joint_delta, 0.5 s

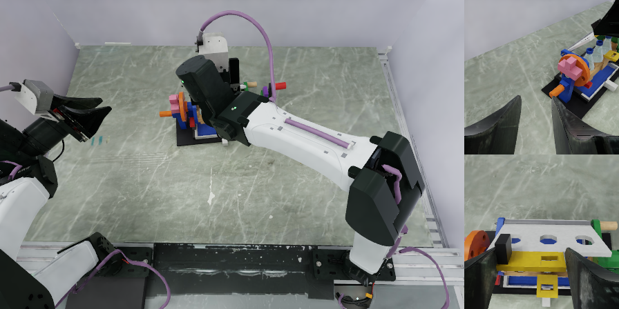R joints 51 114 92 -11 38 22, 414 54 198, 90 13 -42, 14 -99 -1, 67. L joints 28 67 29 38 66 1, 330 304 232, 79 -61 -1, -61 -79 0, 32. Camera 1 -1 720, 39 1 -92, 1 -100 0

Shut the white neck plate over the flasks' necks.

R508487467487506524494 L500500500500500500499
